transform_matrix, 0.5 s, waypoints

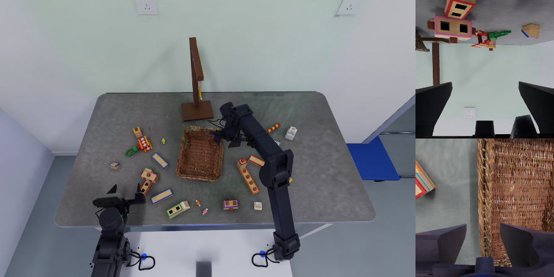R 437 -101 103, 4 21 -98, 14 97 21, 45. L 242 301 122, 98 2 -22, -3 100 -3, 88. Camera -92 -8 955, 56 -2 -83, -3 -100 1
right matrix: -0.990 0.136 0.037 0.437 0.141 0.968 0.206 -0.101 -0.008 0.209 -0.978 0.103; gripper: 0.045
left matrix: -0.219 -0.032 0.975 0.242 -0.040 0.999 0.024 0.301 -0.975 -0.034 -0.220 0.122; gripper: 0.088

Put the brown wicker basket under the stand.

right matrix: -0.990 0.137 0.030 0.435 0.141 0.968 0.206 -0.090 -0.001 0.208 -0.978 0.060; gripper: 0.044
left matrix: -0.219 -0.032 0.975 0.242 -0.040 0.999 0.024 0.301 -0.975 -0.033 -0.220 0.122
